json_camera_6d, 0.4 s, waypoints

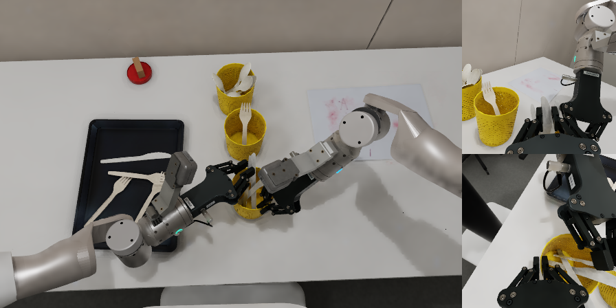R 65 109 765, -61 59 53, -50 -81 32, 5. L 30 28 739, 81 -51 29, 57 61 -54, 15. Camera 852, 0 -38 -93
{"right": {"position": [0.065, 0.109, 0.765], "rotation": [-0.612, 0.072, -0.788, -0.500, -0.806, 0.315], "gripper": 0.005}, "left": {"position": [0.030, 0.028, 0.739], "rotation": [-0.096, -0.606, -0.790, 0.574, 0.615, -0.541], "gripper": 0.015}}

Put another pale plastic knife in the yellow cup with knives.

{"right": {"position": [0.065, 0.109, 0.765], "rotation": [-0.611, 0.071, -0.788, -0.501, -0.806, 0.315], "gripper": 0.000}, "left": {"position": [0.030, 0.029, 0.740], "rotation": [-0.107, -0.604, -0.789, 0.571, 0.613, -0.546], "gripper": 0.029}}
